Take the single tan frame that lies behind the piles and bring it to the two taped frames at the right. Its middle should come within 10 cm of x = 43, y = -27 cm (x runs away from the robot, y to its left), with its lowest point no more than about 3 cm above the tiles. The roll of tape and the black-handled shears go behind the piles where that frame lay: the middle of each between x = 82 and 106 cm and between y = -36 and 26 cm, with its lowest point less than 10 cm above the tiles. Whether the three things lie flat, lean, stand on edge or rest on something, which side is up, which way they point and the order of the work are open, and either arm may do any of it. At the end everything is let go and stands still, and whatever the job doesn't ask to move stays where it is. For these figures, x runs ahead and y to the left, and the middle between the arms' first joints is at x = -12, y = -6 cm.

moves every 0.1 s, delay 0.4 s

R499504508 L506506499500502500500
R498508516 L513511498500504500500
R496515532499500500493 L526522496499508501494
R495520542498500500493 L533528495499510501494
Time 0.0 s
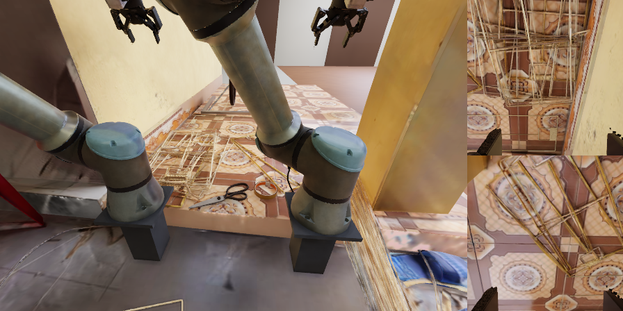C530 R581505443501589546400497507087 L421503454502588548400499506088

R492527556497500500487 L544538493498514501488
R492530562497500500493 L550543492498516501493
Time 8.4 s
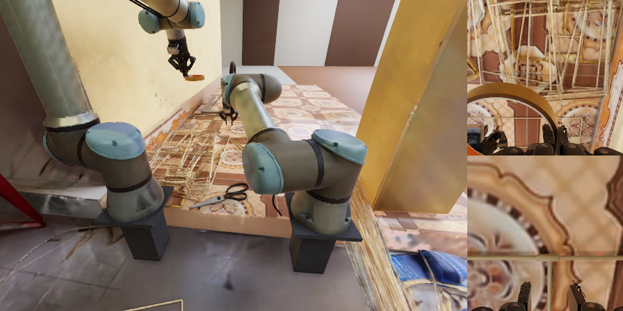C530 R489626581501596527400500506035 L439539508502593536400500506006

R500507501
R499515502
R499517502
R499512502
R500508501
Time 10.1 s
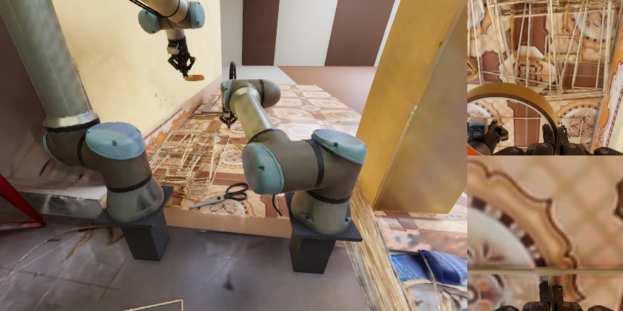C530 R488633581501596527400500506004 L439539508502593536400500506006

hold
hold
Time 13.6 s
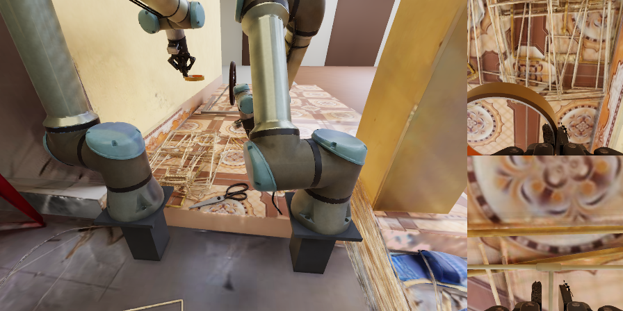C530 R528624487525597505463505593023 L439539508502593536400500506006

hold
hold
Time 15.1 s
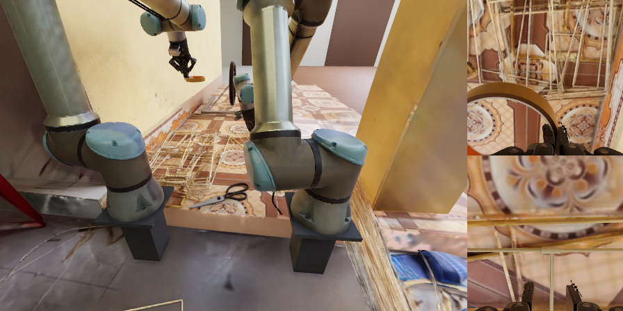C530 R528610486525597505463505593030 L440541511502593536400500506006

R471503435 L519546555
R470506434501499499506 L519546556
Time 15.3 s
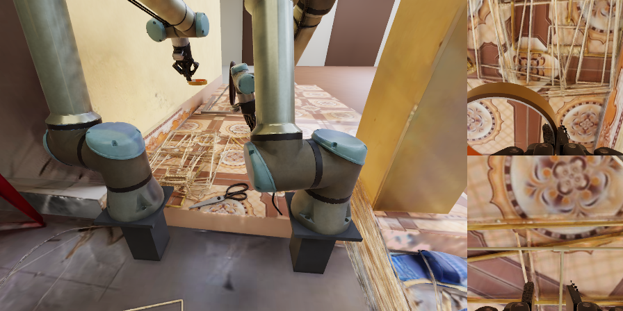C530 R525601480525597506463504593030 L442546517502593536400500506006

R470506434502499498500 L519546555
R470506434502498498506 L519546556
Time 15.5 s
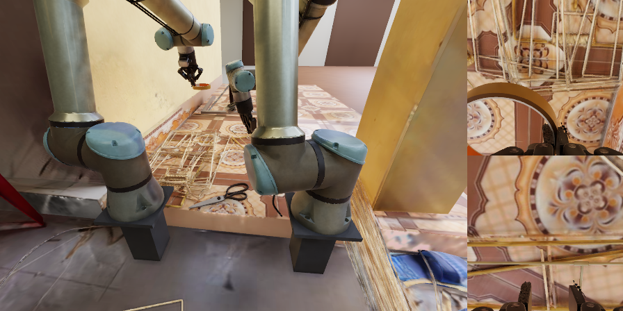C530 R520598468527596507461504592034 L445554527502593536400500506006

R470506434 L518547555
R471506434501498499506 L518546555
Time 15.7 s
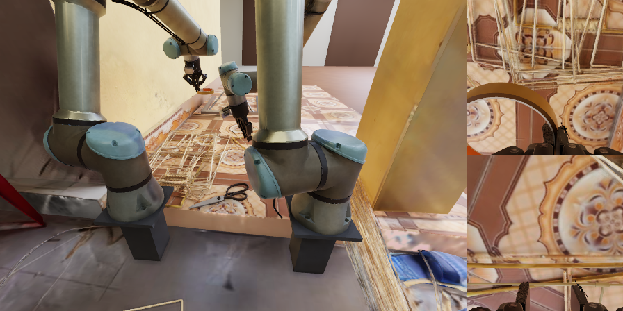C530 R515599456527596508461503592038 L448562537502593536400500506006

R470506433502499499500 L518546555
R471511434502498498506 L519547555
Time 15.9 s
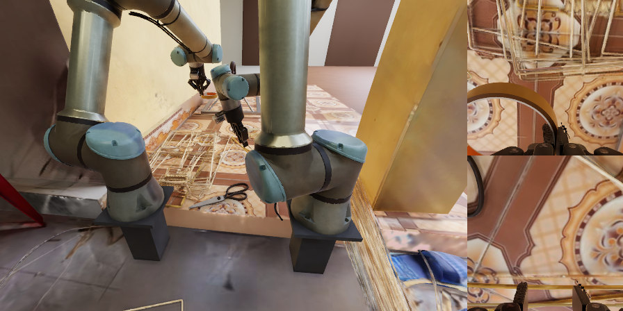C530 R509600444528595510460502592041 L451571547502593536400500506006

R471515436 L519548554
R476526444501499498500 L518548554
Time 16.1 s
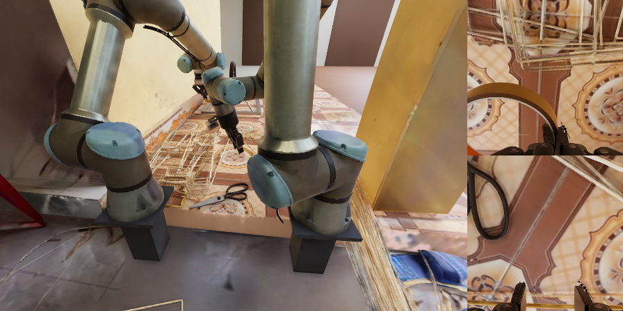C530 R504601432529595511459502591044 L454579557502593536400500506006

R479533452 L518548554
R485540465 L515545547
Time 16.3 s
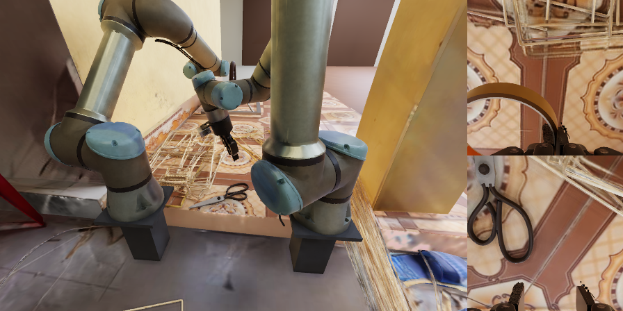C530 R499602419529595513458501591047 L458587567502593536400500506006

R489542474 L513543540
R494535485 L509541529
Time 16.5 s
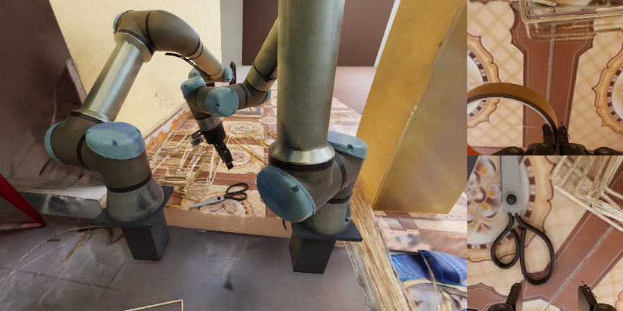C530 R494605408530594514457500591050 L461595578502593536400500506006

R497527491 L507540524
R499513496 L504540517
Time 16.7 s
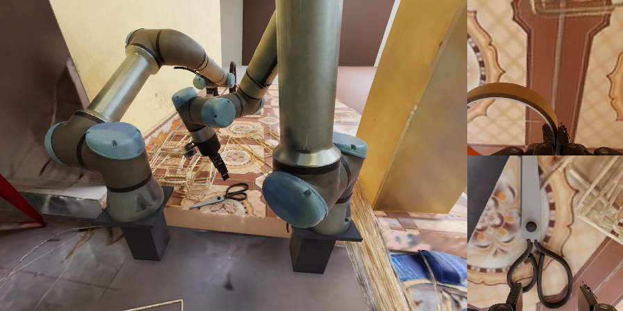C530 R490612400531594515457500590050 L464604587502593536400500506006

R500507498 L502541514
L501536509
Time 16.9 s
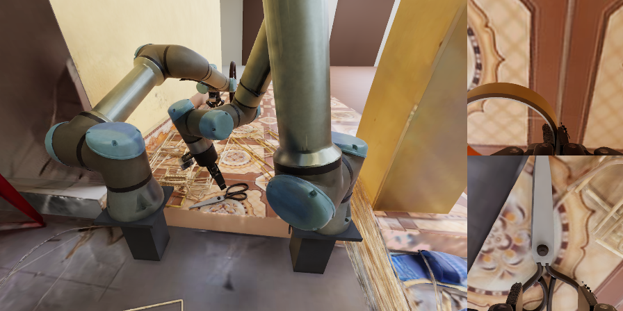C530 R489619396531594515457500590050 L466611594502593536400500506006

L500530507
L500521503
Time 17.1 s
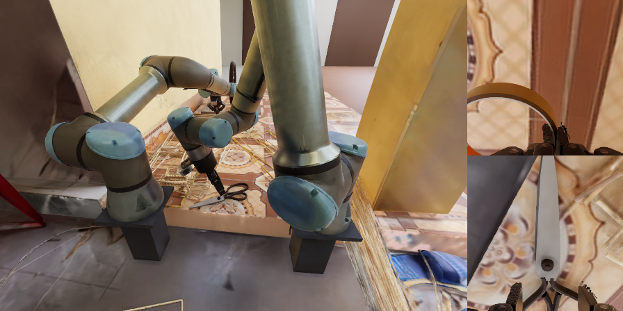C530 R488623394531594515457500590050 L467618599502593536400500506006

L500515501
L500508499500501500523
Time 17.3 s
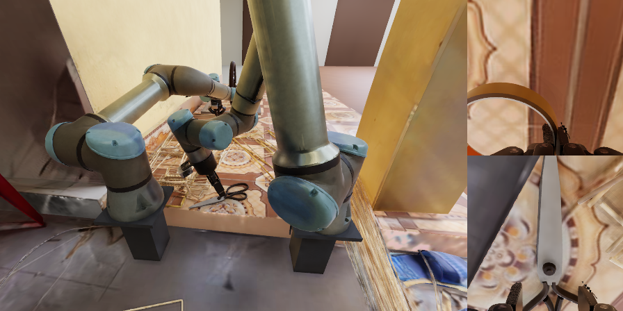C530 R488624394531594515457500590050 L467625601502593536400500506006

L500505500500501500523
L500504500500500500522
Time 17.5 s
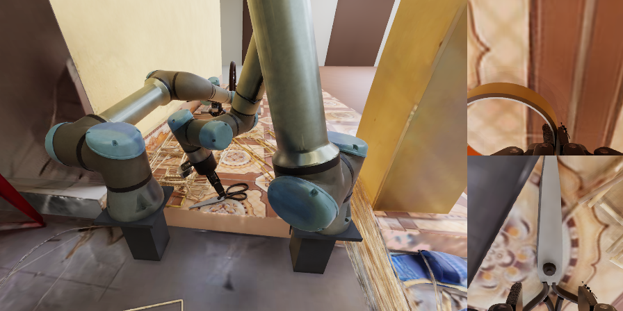C530 R488624394531594514457500590050 L467629602502593536400500506006

L500502500500500500511
L500503499
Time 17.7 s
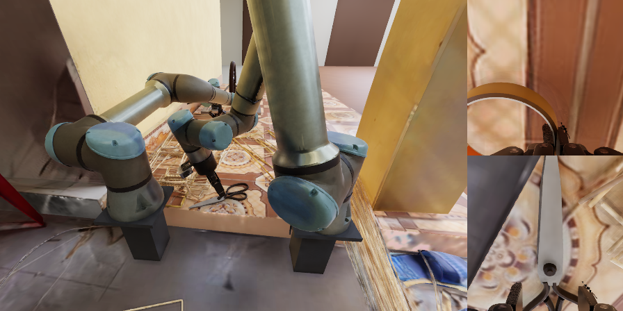C530 R488624394531594514457500590050 L467631602502593536400500506006

L501502499
hold
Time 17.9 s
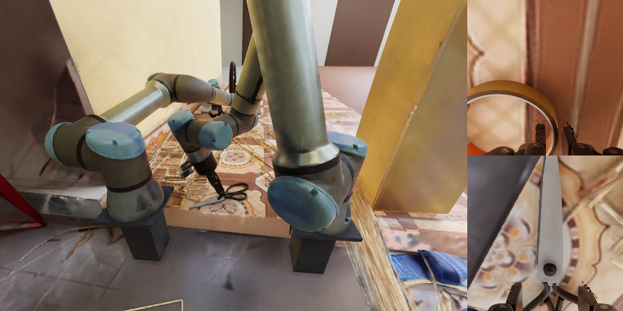C530 R488624394531594514457500591050 L467632602502593536400500506023

hold
R501506501 L501492500
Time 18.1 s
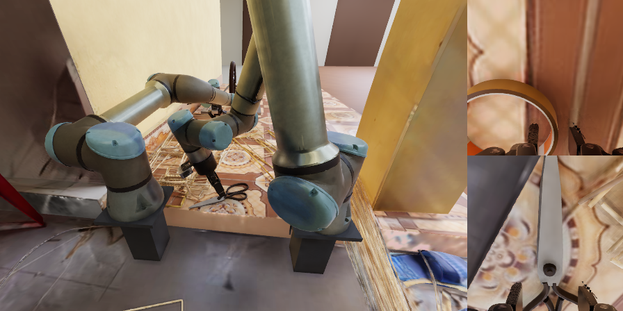C530 R488624394531594514457500590050 L467632602502593536400500506028

R501512502 L501483500
R501514501 L500465497
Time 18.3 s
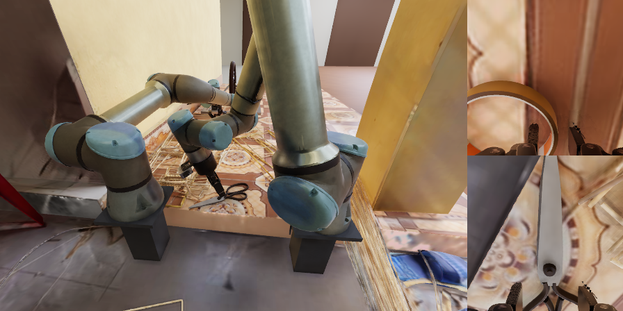C530 R488624394531594514457500590050 L467632602502593536400500506028

R501511500 L500455494
R501509499 L500444485
R501509499 L500441479
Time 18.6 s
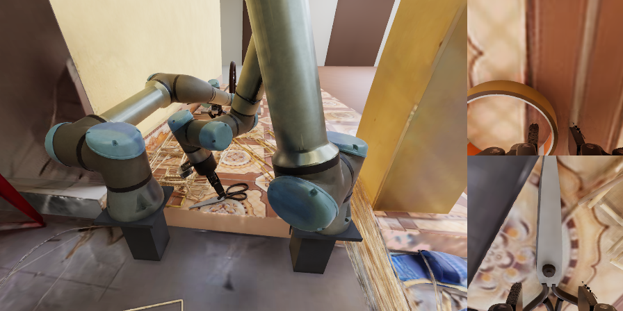C530 R488625394531594514457500590050 L467631602502593536400500506028

R501508499 L500445475
R501508500 L499453476
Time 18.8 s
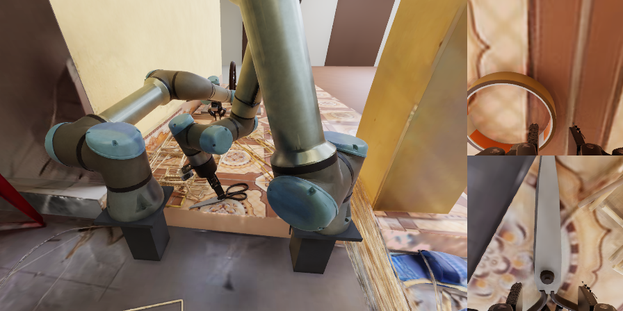C530 R488628395531594514457500591050 L467625602502593536400500506028

R501505500500499500460 L500469481
R501503499500499500460 L501477486
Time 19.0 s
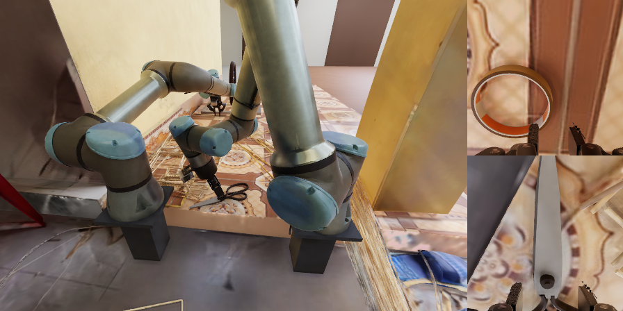C530 R488629395531594514457500591050 L467615599502593536400500506028

R501501499501500500460 L501489494
R501501499501500500468 L501495497
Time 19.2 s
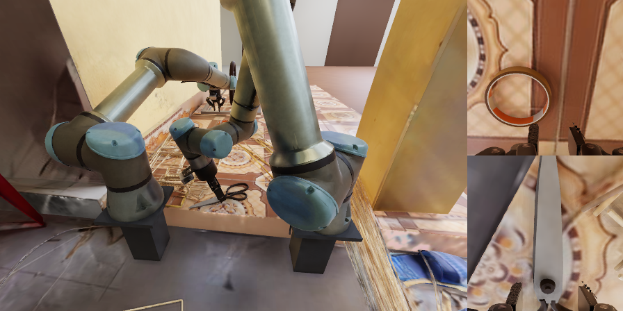C530 R488631395531594514457500591050 L466605594502593536400500507028

R501501499500500500474
R500500500500500500474 L500500500
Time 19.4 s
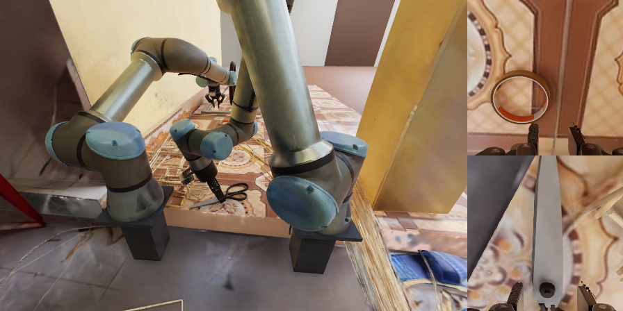C530 R488632395531594514457500590040 L466600591502593536400500507028

R500500500500500500474
R501498499
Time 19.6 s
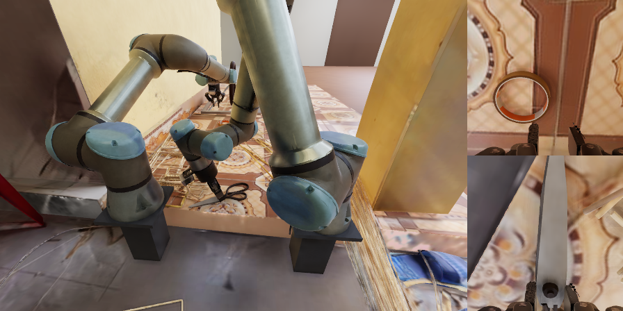C530 R488632395530594515457500590026 L466598590502593536400500507028

R500494500
R500494500
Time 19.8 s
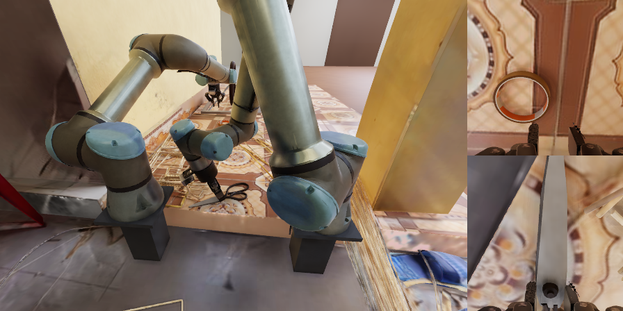C530 R488632395530594515457500590026 L466598590502593536400500507028

R500495500
hold
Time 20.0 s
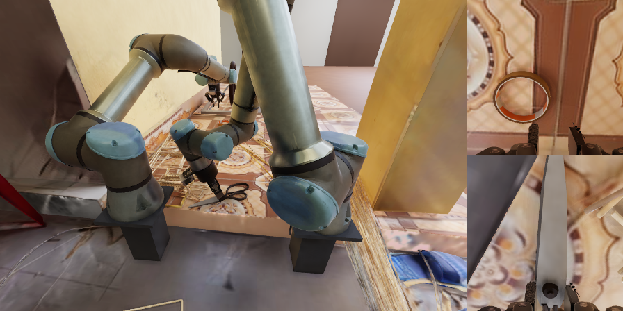C530 R488631394530594515457500590026 L466598590502593536400500507028

hold
R508496503
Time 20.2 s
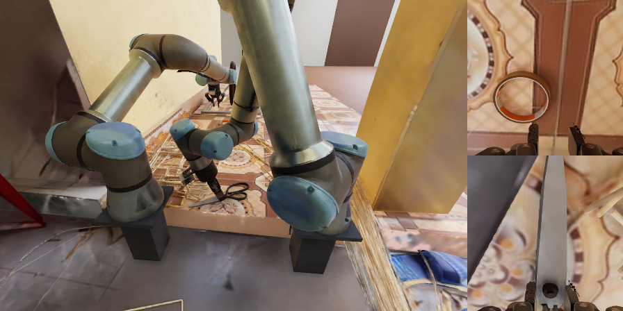C530 R488631394531594515457500590026 L466598590502593536400500507028

R516492507
R524480511
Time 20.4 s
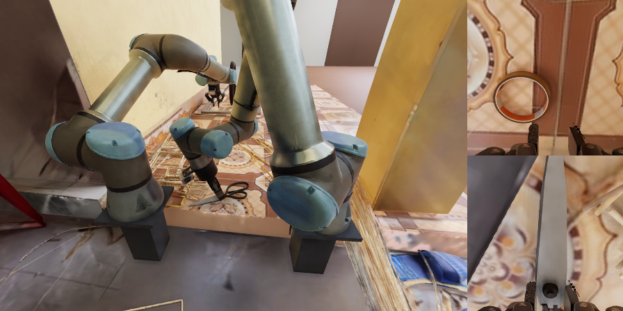C530 R488630394531594515457500590026 L466598590502593536400500507028

R526472512
R519452510
R510439507
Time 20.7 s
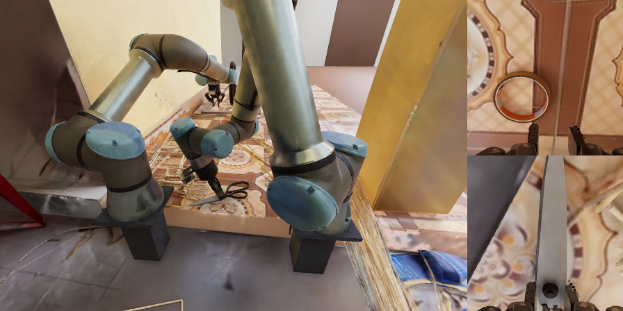C530 R490629395531594515457500590026 L466598590502593536400500506028

R510439525500496500490
R518452544500493500490
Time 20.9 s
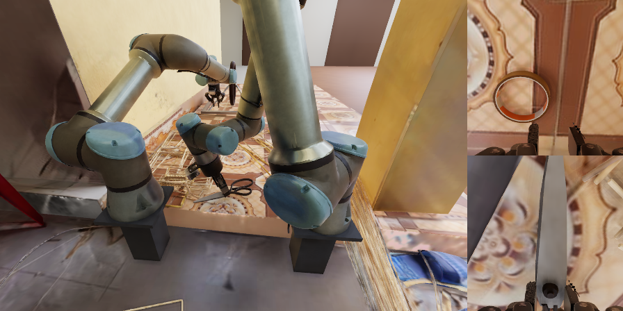C530 R494626397531594515457500590026 L466598590502593536400500506028

R526474563500489500490
R528487567500487500490
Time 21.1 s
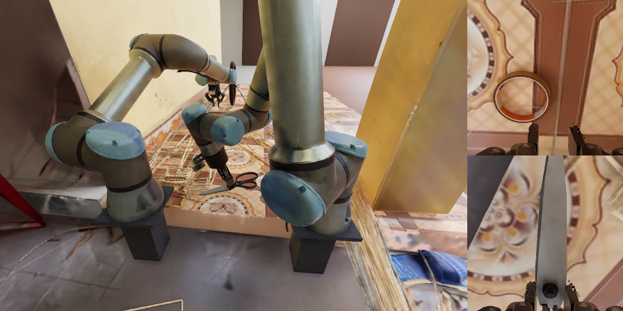C530 R497617399531594515457500590026 L466598590502593536400500506028

R530500570500486500490
R530502570500487500490
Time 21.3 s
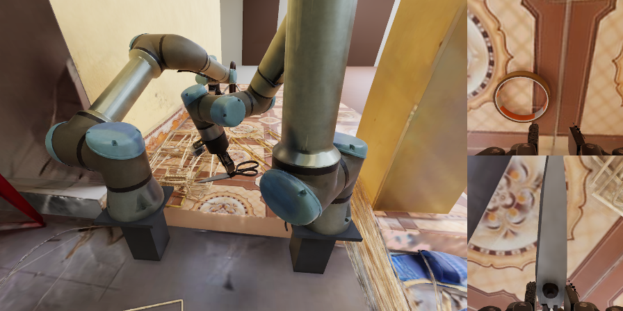C530 R499606403530594515455500589026 L466598590502593536400500506028

R530504570500487500490
R530503570500487500490
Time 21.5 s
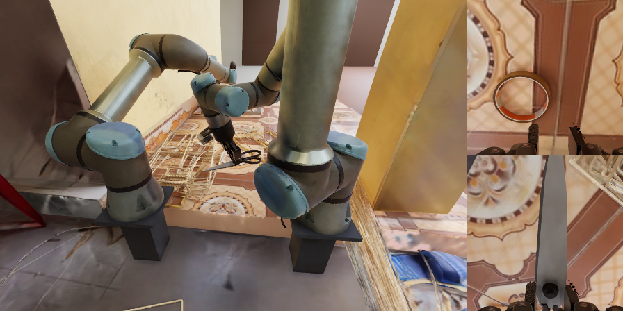C530 R504601415529594518449500586026 L466598590502593536400500506028

R530503571500487500490
R530503570500487500490
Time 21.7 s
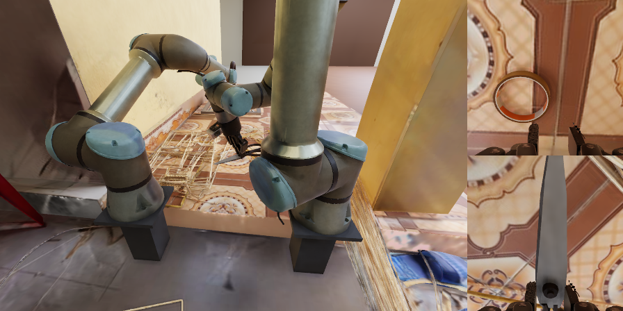C530 R509601428527594520441500581026 L466598590502593536400500506028

R530503571500487500490
R530504570500487500490
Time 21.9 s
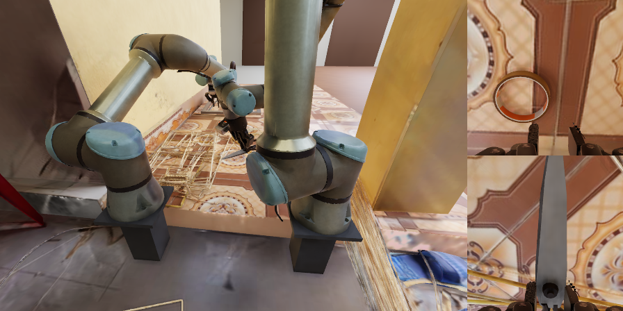C530 R514602441526594522435500576026 L466598590502593536400500506028

R530503571500487500490
R530504570500487500490
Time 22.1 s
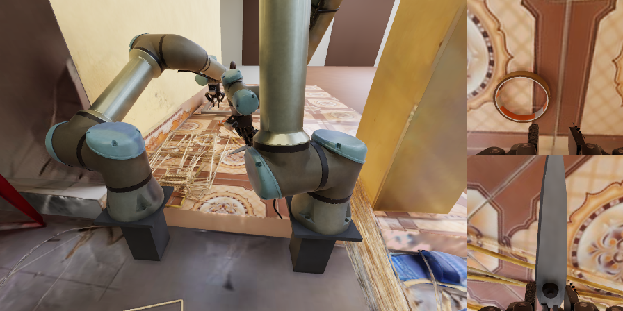C530 R520602453524594524429500570026 L466598590502593536400500506028

R530503571500487500490
R530504570500488501490
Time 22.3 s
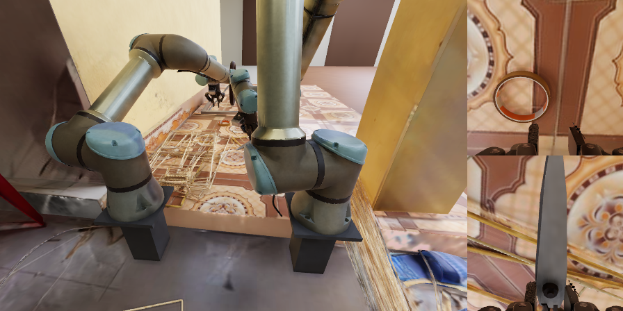C530 R525603466522594526423500564026 L466598590502593536400500506028

R530503570500487500490
R530504570500487500490
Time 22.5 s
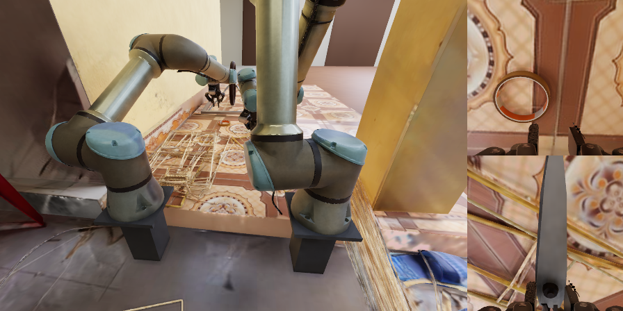C530 R530603479520594528418500557026 L466598590502593536400500506028

R530504570500487500490
R530504570500488501490
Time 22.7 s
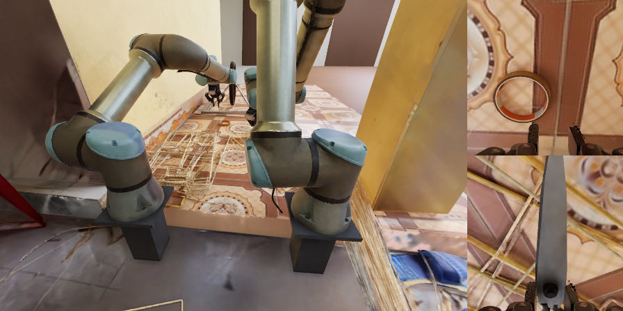C530 R535604492517594529414500550026 L466598590502593536400500506028

R530504569500487500490
R530504569500487500490
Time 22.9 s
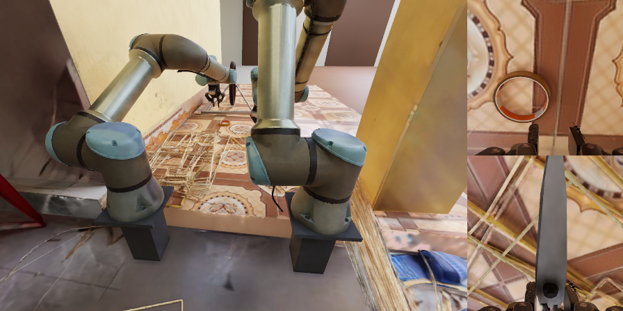C530 R540604505515594531410500543026 L466598590502593536400500506028

R530504569500487500490
R530504570500487500490
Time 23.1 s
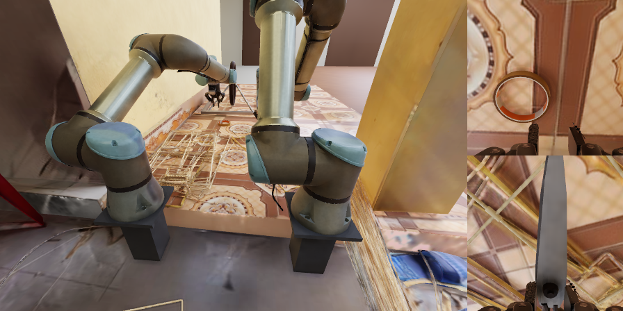C530 R546605518512594532407500536026 L466598590502593536400500506028

R530504570500487500490
R530504570500487500490
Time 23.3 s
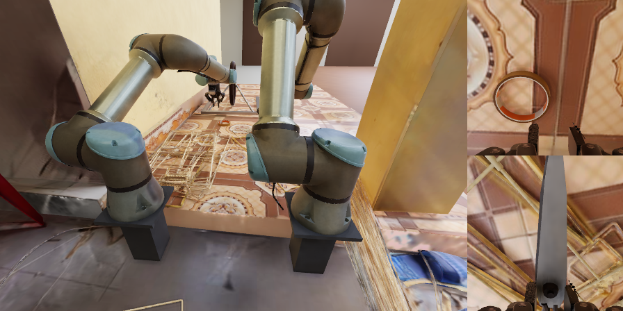C530 R551606531509594533404500528026 L466598590502593536400500506028

R530505569500487500490
R530507568500487500490
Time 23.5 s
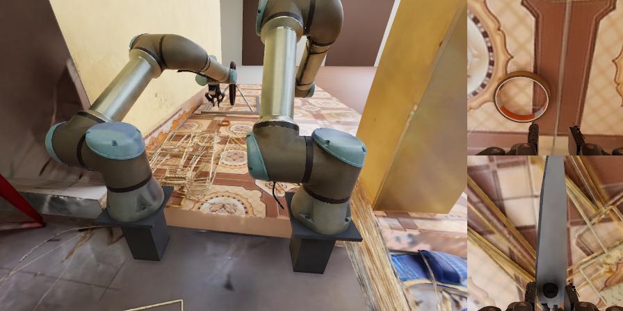C530 R556606544506594533402500520026 L466598590502593536400500506028

R526512560500488500490
R522516553500489500490
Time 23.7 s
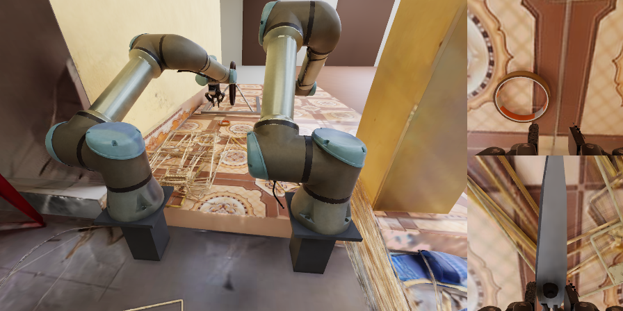C530 R561607557504594534401500512026 L466598590502593536400500506028

R515523540500493500490
R512527534500497500490
